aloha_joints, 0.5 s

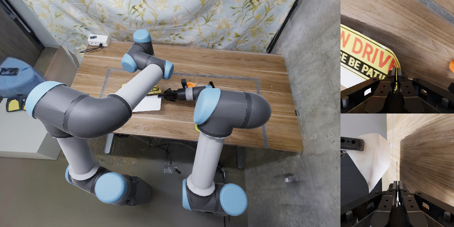R joints -181 -54 116 -139 -16 -13, 527 106 83, -3 96 -27, 1 -27 -96, 2. L joints -199 -69 94 -113 -98 -45, 598 156 153, -8 -12 -99, 45 -89 7, 2. Camera -19 16 1014, 43 2 -90, 9 -100 1
[-3.467, -1.207, 1.643, -1.969, -1.714, -0.786, 0.03, -3.168, -0.951, 2.024, -2.431, -0.283, -0.219, 0.03]

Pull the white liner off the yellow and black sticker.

[-3.461, -1.187, 1.615, -1.957, -1.713, -0.782, 0.00, -3.168, -0.956, 2.043, -2.451, -0.283, -0.218, 0.00]
